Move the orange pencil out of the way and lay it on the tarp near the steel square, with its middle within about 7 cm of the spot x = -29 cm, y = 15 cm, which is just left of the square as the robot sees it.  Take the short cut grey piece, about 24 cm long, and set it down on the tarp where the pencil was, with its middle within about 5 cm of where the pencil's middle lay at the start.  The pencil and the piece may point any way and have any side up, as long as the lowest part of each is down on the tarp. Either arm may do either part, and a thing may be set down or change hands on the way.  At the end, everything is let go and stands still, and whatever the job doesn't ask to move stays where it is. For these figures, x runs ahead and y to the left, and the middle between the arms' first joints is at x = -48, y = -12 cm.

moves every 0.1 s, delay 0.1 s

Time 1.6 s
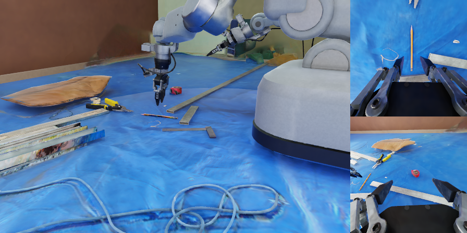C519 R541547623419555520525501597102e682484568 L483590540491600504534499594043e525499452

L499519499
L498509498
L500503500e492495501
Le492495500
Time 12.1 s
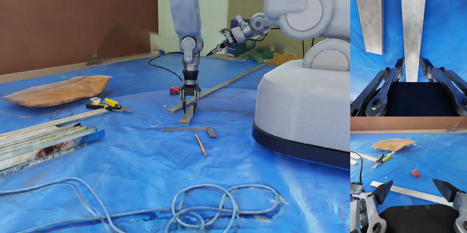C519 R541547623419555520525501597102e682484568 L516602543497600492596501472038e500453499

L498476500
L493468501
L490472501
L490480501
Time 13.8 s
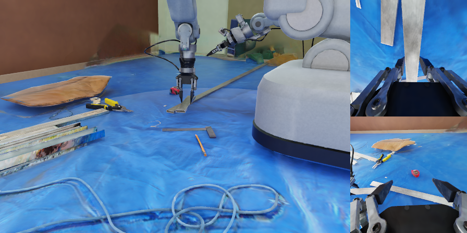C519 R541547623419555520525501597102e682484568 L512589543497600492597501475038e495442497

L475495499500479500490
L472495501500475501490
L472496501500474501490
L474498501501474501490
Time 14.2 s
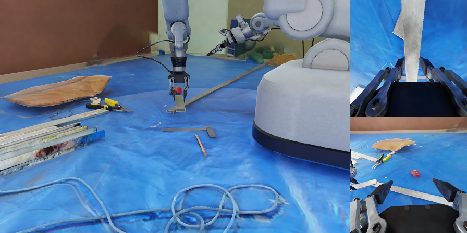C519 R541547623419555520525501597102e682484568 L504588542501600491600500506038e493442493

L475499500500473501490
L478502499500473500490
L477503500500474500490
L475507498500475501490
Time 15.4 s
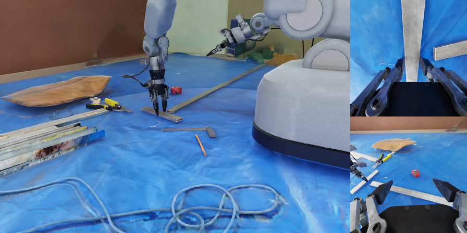C519 R541547623419555520525501597102e682484568 L484601542506600494572500569038e496458488

L499502498500500500514
L500501498500500500512
L500501498499500500505
hold
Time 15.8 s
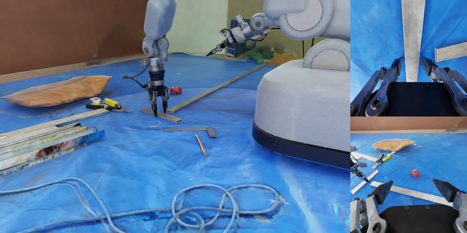C519 R541547623419555520525501597102e682484568 L484602542506600494572500569050e497459489

hold
hold
L500493499
L500484499
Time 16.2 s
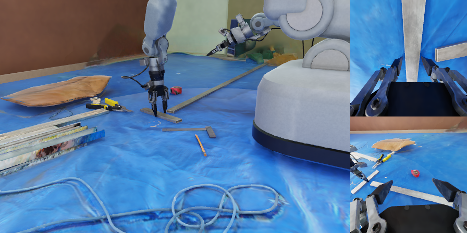C519 R541547623419555520525501597102e682484568 L484602542506600493572501569051e496458488

L499469502501500500519
L500458504501500500519
L501454504501501500534
L503454505501501500524
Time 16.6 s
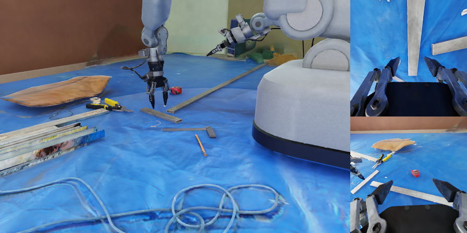C519 R541547623419555520525501597102e682484568 L483590541505600493571501570071e491450484

L503467503501501500525e490481486
L501478504501501500514e494490489
L503490502500500499508
L502495503
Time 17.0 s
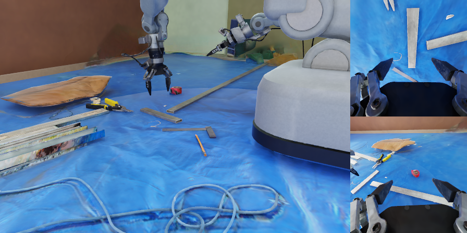C519 R541547623419555520525501597102e682484568 L484579541505600493572501570099e487442480

L500498502
L500499502
L500499502
L500499502
hold
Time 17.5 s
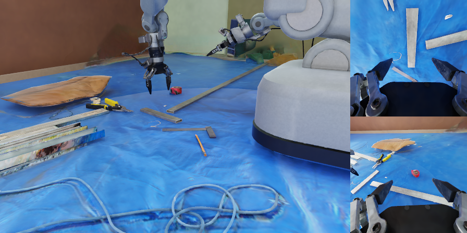C519 R541547623419555520525501597102e682484568 L484578541505600493572501570101e487442480

hold
hold
hold
hold
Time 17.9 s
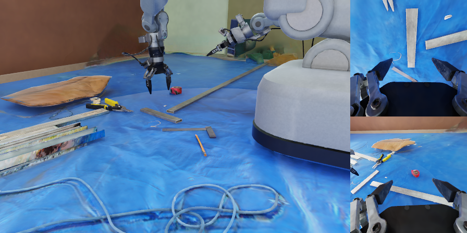C519 R541547623419555520525501597102e682484568 L484578542505600493572501570101e487442480

hold
hold
hold
hold
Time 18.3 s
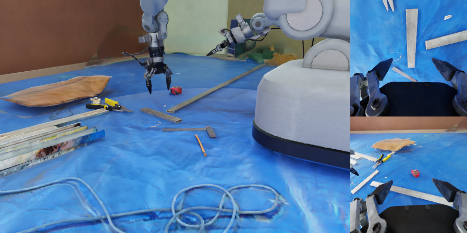C519 R541547623419555520525501597102e682484568 L484578542505600493572501570101e487442480

hold
hold
hold
hold
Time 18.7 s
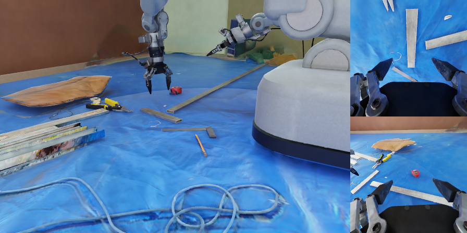C519 R541547623419555520525501597102e682484568 L484578542505600493572501570101e487442480

done
